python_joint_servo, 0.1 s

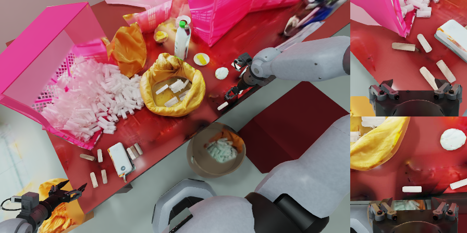R joints -81 -45 1 104 125 -29 -14, 356 -511 153, 17 0 -98, -1 -100 0, 84. L joints 130 14 -64 -99 -71 18 21, 459 316 59, 35 -43 -83, -70 -71 7, 90. Camera 173 -32 907, 31 -23 -92, -59 -81 0
right.servo_j([-1.420, -0.786, 0.022, 1.815, 2.173, -0.503, -0.246])
right.gripper.move(0.084)
left.servo_j([2.270, 0.241, -1.115, -1.723, -1.239, 0.309, 0.362])
left.gripper.move(0.090)

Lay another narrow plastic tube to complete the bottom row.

right.gripper.move(0.085)
left.servo_j([2.295, 0.420, -1.108, -1.634, -1.324, 0.283, 0.346])
